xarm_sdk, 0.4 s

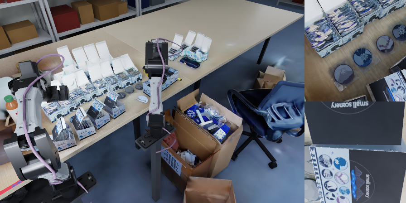R 259 -438 110, 21 0 -98, -98 -4 -21, 94. L 285 108 262, 59 -37 -72, -50 -87 4, 93. Camera -511 230 836, 57 -49 -66, -65 -76 -1
right.set_servo_cartesian([259.0, -438.0, 110.1, -167.8, -0.4, -87.5])
right.set_gripper_position(844)
left.set_servo_cartesian([285.4, 107.9, 262.1, 177.1, -44.0, -28.0])
left.set_gripper_position(841)

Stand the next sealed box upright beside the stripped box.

right.set_servo_cartesian([267.3, -434.7, 73.9, -171.1, 0.6, -87.5])
right.set_gripper_position(850)
left.set_servo_cartesian([285.4, 108.1, 261.9, 176.9, -44.0, -27.9])
left.set_gripper_position(850)
